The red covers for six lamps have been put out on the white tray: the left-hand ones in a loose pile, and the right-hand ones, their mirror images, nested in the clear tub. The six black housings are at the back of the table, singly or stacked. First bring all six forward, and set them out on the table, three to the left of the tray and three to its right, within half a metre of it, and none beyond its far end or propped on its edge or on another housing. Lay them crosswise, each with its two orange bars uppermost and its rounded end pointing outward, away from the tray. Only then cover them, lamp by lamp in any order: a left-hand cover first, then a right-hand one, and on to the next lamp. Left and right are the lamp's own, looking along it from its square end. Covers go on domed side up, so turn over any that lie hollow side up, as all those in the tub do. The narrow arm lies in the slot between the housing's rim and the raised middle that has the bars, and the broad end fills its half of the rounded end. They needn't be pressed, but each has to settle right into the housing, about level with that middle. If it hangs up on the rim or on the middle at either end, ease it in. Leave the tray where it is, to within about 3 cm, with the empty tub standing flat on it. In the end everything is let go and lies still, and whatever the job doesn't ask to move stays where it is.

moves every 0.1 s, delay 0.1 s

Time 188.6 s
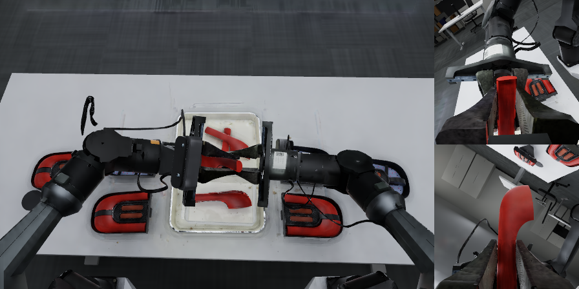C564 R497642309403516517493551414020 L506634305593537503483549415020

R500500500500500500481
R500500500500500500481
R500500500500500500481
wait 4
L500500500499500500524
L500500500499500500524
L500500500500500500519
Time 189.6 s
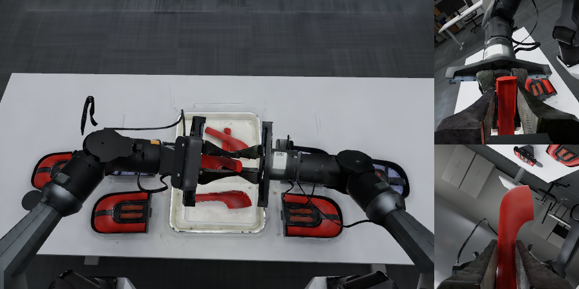C564 R497642309403516517493551414019 L506634304593537503483549415033

hold
hold
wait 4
L487500501499498502500
L474500500498497504500
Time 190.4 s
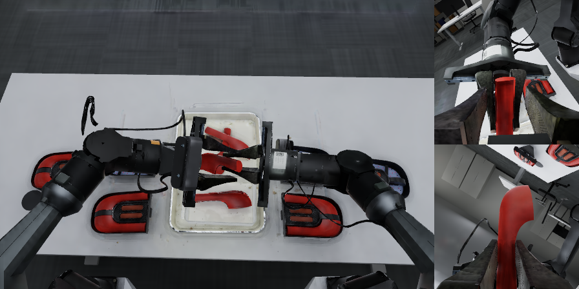C564 R497642309403516517493551414019 L506634304593538502482548414043

L477515495494495509500
L488528489492494513500
L496526490493496511500
R515500499499502497490 L498529494495494512500
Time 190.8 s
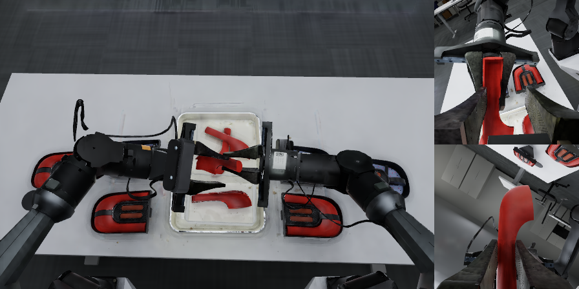C564 R497643309403517517494551414019 L500639303589545504483541410044

R530497498499505496490 L498539493493493514500
R529496496499504496490 L498534495494494513500
R525507499498507492490 L498532499496492513500
R522516504496511489490 L498535500496491514500
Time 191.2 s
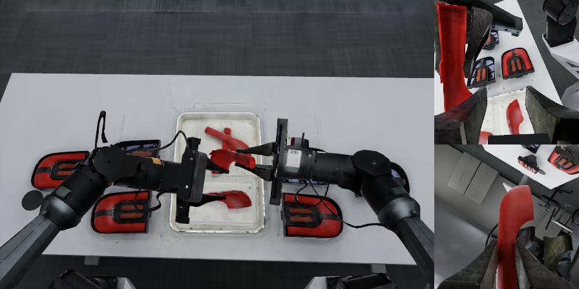C564 R504641311405520523490551414019 L500650300581558504482531407044

R518517506496511490490 L498532501497492512500
R521519510496513489490 L497535503497491513500
R525521512496515488490 L498539505498490514500
R523519510496513489490 L498534505499491513500
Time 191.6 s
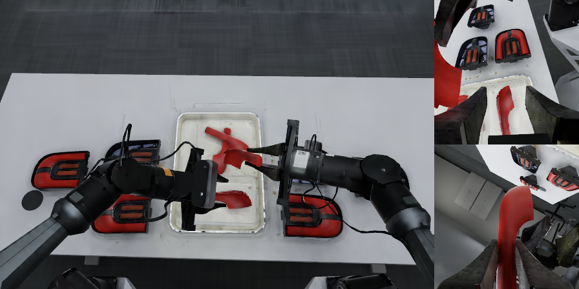C564 R510645313411531533486550414019 L499661298572569506486524404044

R525520511496513488490 L498536507500491513500
R528521511495513486490 L499538508501491514500
R527519511496512487490 L499535508501491512500
R529517511496512487490 L500536509503491512500
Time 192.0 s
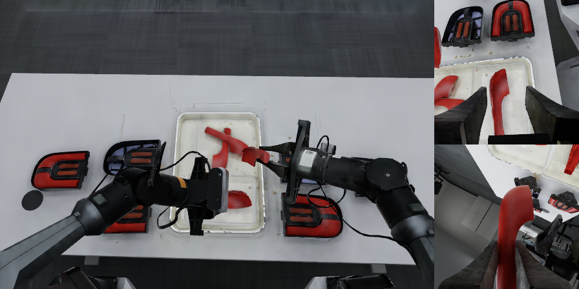C564 R518652317420544542481548414019 L499674299559580510491519402044

R531515513497512486490 L502538511505491512500
R530512512498512486490 L503536511505491512500
R531512512498512486490 L505536512506491511500
R534513512497511485490 L507537513508491511500
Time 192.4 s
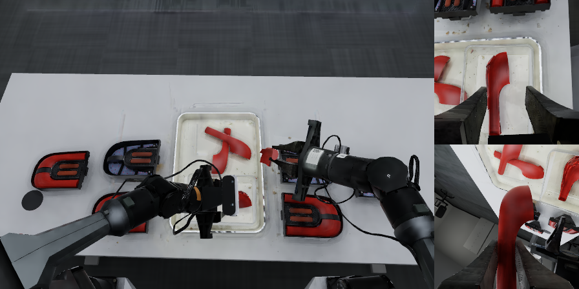C564 R526657320432556547478546414019 L499687301545588517497520402044

R533512512497510485490 L508535513509492510500
R538514513496511484490 L507521510507495505500
R542517514494512482490 L506507507505498501500
R536516512495510485490 L505498505503500498500
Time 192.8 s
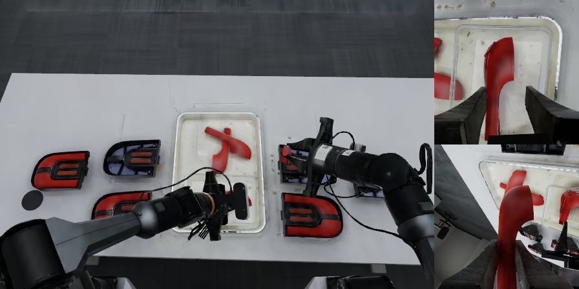C564 R536661323447568551477546414019 L499698303532591525502526403044

R537516511495509484490 L505496504502501498500
R541517511494509483490 L505496503
R536514510495508485490 L505496503
R539515509494507484490 L504497503
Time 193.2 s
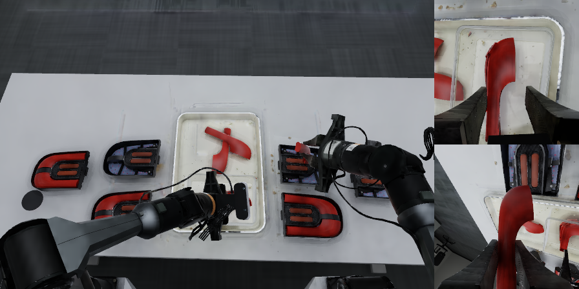C564 R548666326464579550477544413019 L499698303532591526503526404044

R541516508493507483490 L503497503
R537514506493506485490 L502498502
R539515505492506484490 L501498502
R542516505491506483490
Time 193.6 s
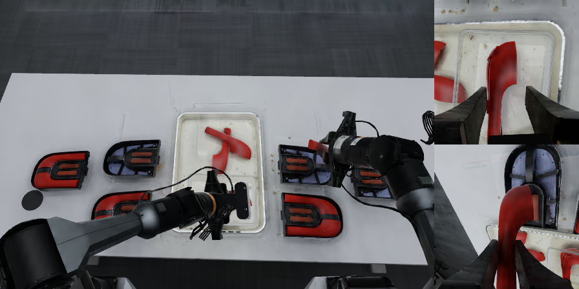C564 R559670328481587546478542412019 L500698304534590526503527404044

R538514504492505485490
R540515503491504484490
R543516503490504483490
R539513503492504485490
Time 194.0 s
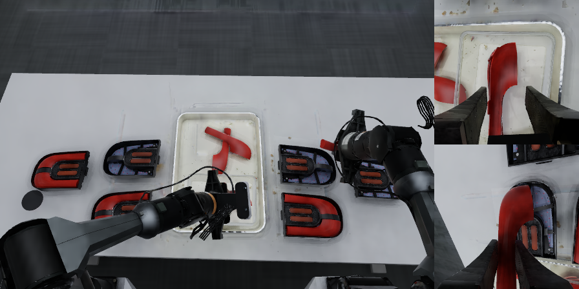C564 R571675330497593538481537409019 L500697304534590527502528404044

R541513502491504484490
R543514501490503483490
R538512501491503485490
R540513500490502484490
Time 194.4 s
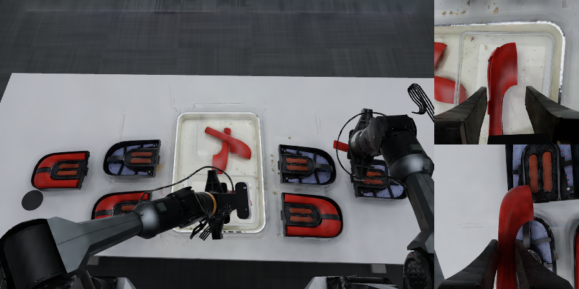C564 R582680331514595528484530406019 L500697304534590527502528404044

R543513500488502483490
R538511499490502485490
R538511498489502485490
R537511498489501486490
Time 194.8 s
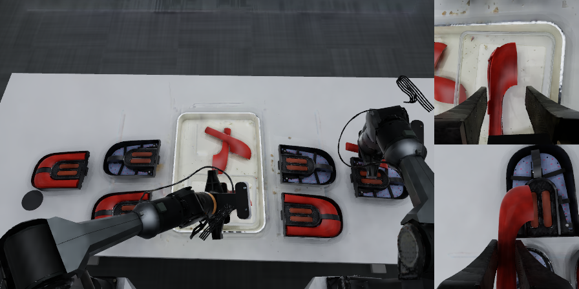C564 R594684331529594518487522403019 L500697304534590527502528404044

R536510498489501486490
R527506498493501490490
R520507497495500492490
R515510497495499494490
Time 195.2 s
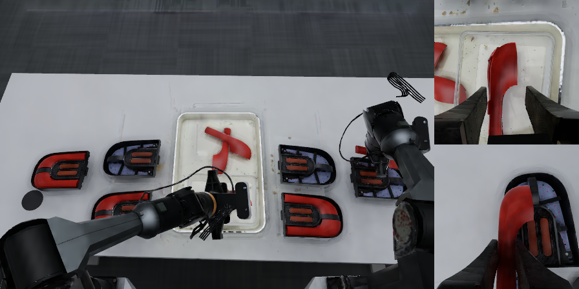C564 R602687331539592509489514402019 L500697304534590527502528404044

R513512497495498495490
R512512497496498496490
R511511498497498496490
R511511497497499496490
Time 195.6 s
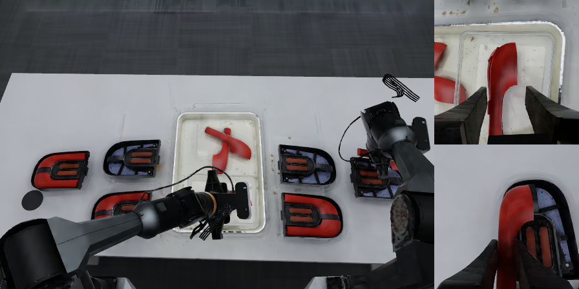C564 R605690331542591505490510401019 L500697304534590527502528404044

R510511496497499496490
R510511496497499497490
R509510495497499497490
R508507496497499497490
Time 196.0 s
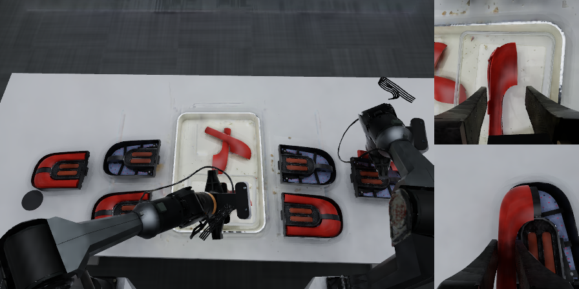C564 R606693331544590504492509401019 L500697304534590527502528404044

R507504496498499498490
R506503496
R505502496
R505502497
R505502497
R504502497
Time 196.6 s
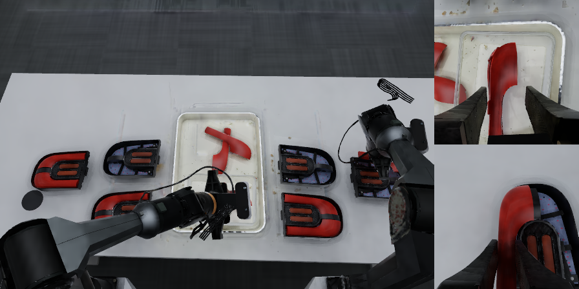C564 R607694331544590503492508401019 L500697304534590527502528404044

R503501498
R502501499
hold
hold
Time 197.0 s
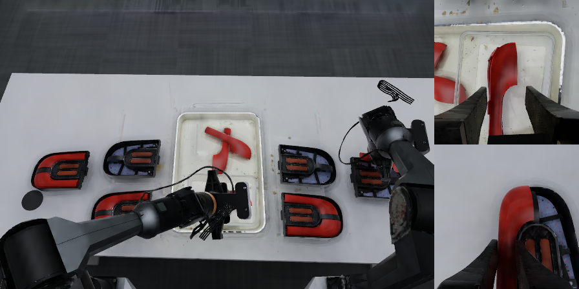C564 R608694330545589503493507401019 L500697304534590527502528404044

hold
hold
R498503499500500498490 L504510505498500501511
R497505498500499497490 L507518509496500501511
R496505498501499497490 L507519509496500501506
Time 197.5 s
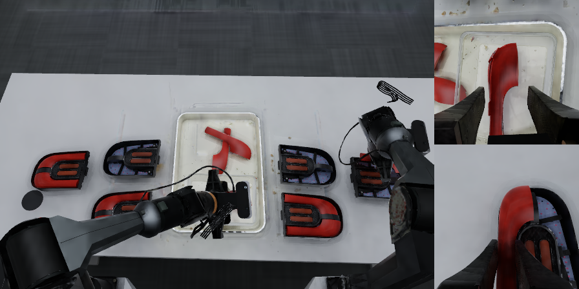C564 R608695330546589503492507401019 L501699305533591526502527404051

R496506500 L508518508496500501500
R496506502 L509515508
R497505503 L508514508498500500500
R497505502 L506512507
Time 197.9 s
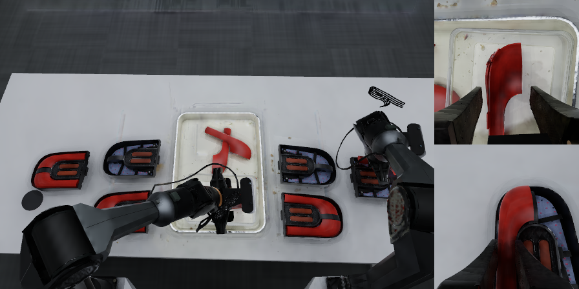C564 R608697329548588504493508401019 L503705307531593521501522402054

R497504501 L506510506498500499500
R497503501 L506507505
R497505501 L504504503
R498507502 L503502502
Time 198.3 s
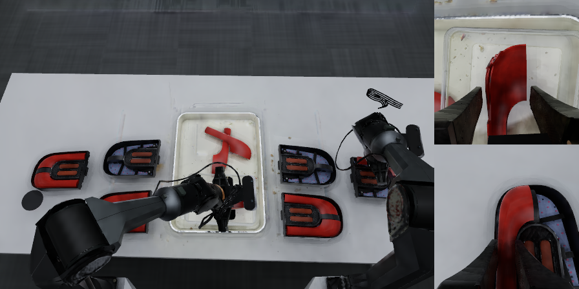C564 R608698329548588504493508401019 L504708308530593519500520402054

R498509501 L503501502
R497507501 L502501502
R497504501 L502500502
R497501502 L502500501
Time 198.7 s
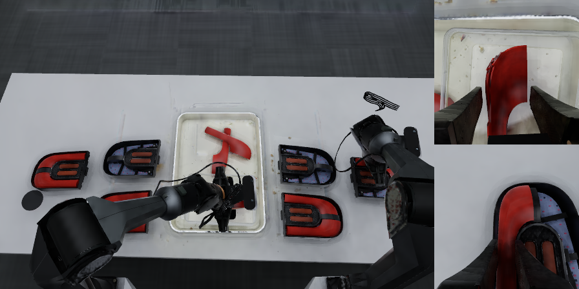C564 R608701329548588504493508401019 L504708309531593519500520402054

R497500502
R497500501
R498499501
R498499501
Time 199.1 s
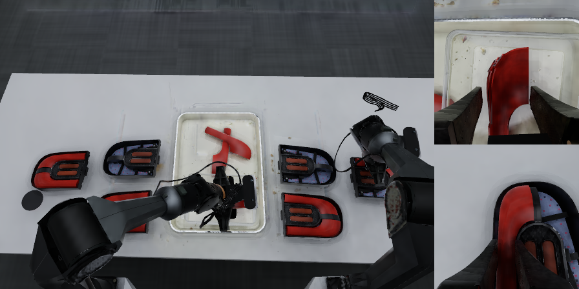C564 R608701329548588504493508401019 L504708309531593519501520402054

hold
hold
hold
hold
R501499500500500500514 L500500500500500501475
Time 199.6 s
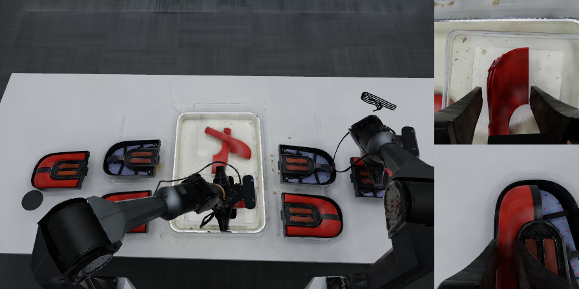C564 R607701330548588504494508400019 L504708309531593519501520402054

R501499500500500500514 L500500500500500500475
R501500500500500500510 L499500500500500500487
hold
hold
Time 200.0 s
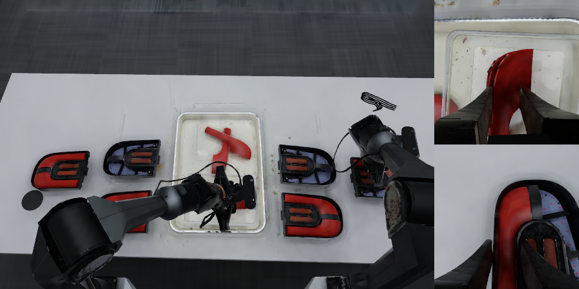C564 R607701330548588504494508400031 L504708309531593519501520402030

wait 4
R498495500 L500492499
R495490499 L500484499
R493485499 L499471500
R490480499 L500460501
R492484501 L500461510
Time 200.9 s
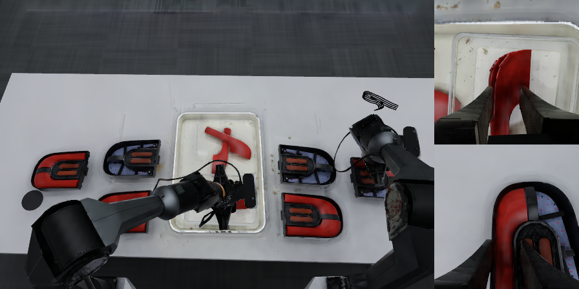C564 R607699329548587503493507401031 L504704309531593519501520402030

R494489501 L500467515
R496494501 L499475517
R497495501 L499482516
R497495502 L500488514
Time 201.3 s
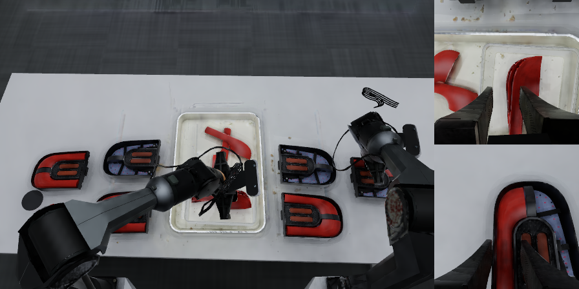C564 R605697329548587503494507400031 L505694314531593520501521402030

R497496501 L500492513
R498496501 L500496510
R498498501 L499499508
L500499507
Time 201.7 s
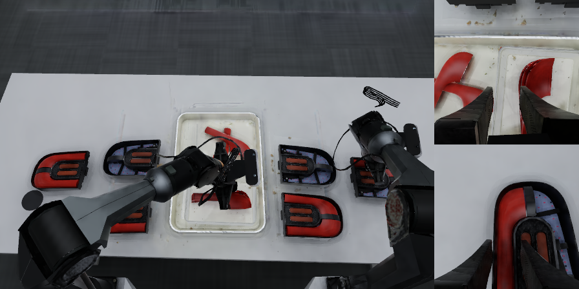C564 R605696329548588504493508401031 L505691318532592521501521402030

L500499507
L500498508
L500499505
hold
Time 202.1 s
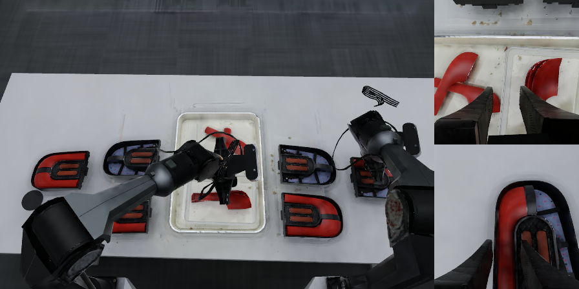C564 R605696329548588504494508400031 L505691321532592520501521402030

hold
hold
hold
hold
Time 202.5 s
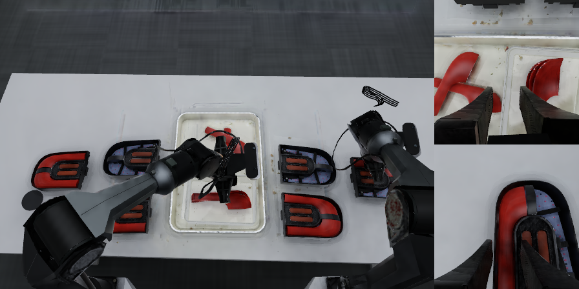C564 R605696329548588504494508400031 L505691321532593520501520402030

hold
hold
L498507487500501502524
L496512476500501503524
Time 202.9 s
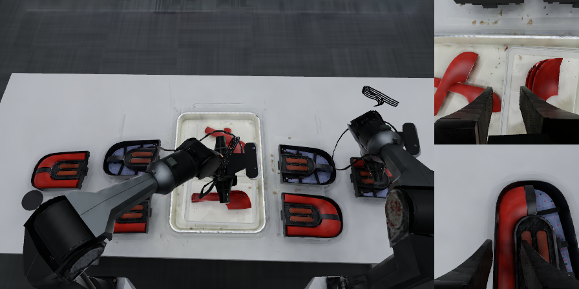C564 R605696329548588504494508400031 L505691321531593519501520402036

L496513475500501503513
L497509477502502501500
L498505482503501500500
L498504484503501499500
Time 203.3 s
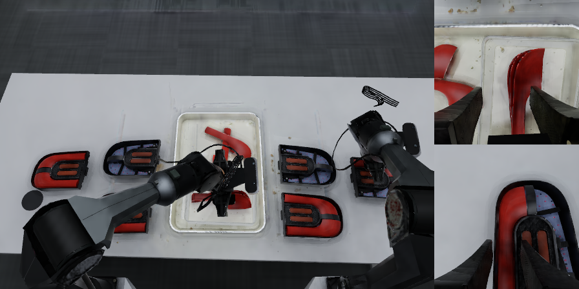C564 R605696329548588504494508400031 L503696313527595517498518402054

L499503486
L499501489
L500500491502501499500
L500500492
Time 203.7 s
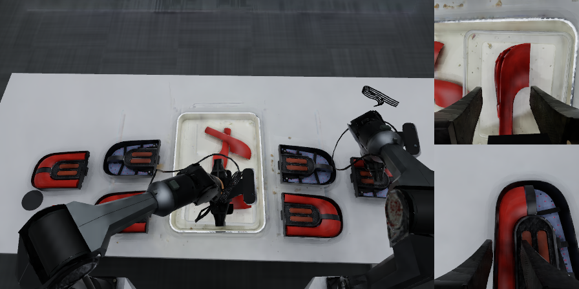C564 R605696329548588504494508400031 L501699309526595517498518402054

L500500492
L500500491
L501499493
L501498495
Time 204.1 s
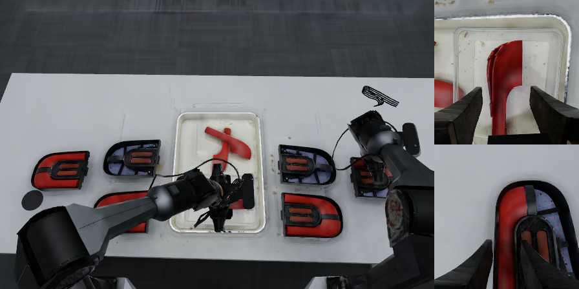C564 R605696329548588504494508400031 L501700306526595517497518402054

L502497498
L502496499
L502496499
L502496499
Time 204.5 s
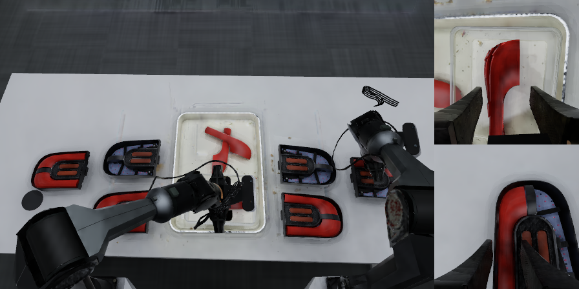C564 R605696329548588504494508400031 L501700306526595517497518402054

L502497499
hold
hold
hold
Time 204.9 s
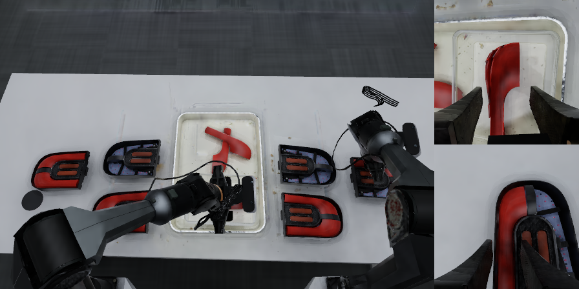C564 R605696329548588504494508400031 L501699305527594518497520402054

hold
L502508503
L504515505
L505519506
L503517504
